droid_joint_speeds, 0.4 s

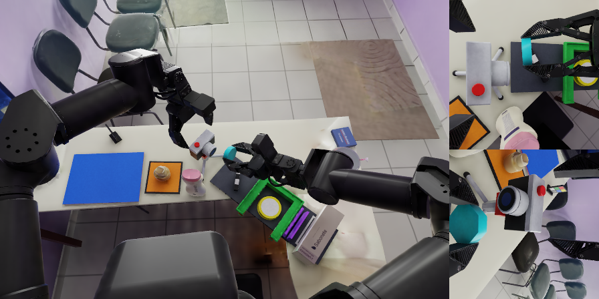R joints 75 -117 -41 -116 -73 -7 -3, 468 -106 108, 51 67 -54, 81 -59 3, 50. L joints -104 15 -113 -64 37 -1 -75, 500 -6 167, -22 -24 -94, -75 66 0, 102. Camera 81 -72 919, 45 -2 -89, -4 -100 0

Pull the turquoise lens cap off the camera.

[-0.34, -0.35, 0.00, 0.32, -0.27, 0.71, 0.40, 0.93, 0.00, 0.00, 0.00, 0.00, 0.00, 0.00, 0.00, 0.00]
